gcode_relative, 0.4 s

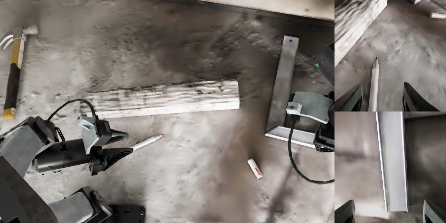R 198 -188 67, -4 10 -99, 94 -32 -7, 66. L 169 257 84, 35 -79 -50, -89 -45 10, 41. Camera -24 22 715, 39 20 -90, 7 -98 -18

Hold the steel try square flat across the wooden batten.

T1 G91 G1 X0.8 Y-1.1 Z6.2 A-1.0 B0.2 C-0.5 S66.8
T2 G91 G1 X0.8 Y3.0 Z20.0 A0.4 B-0.5 C-0.3 S40.8
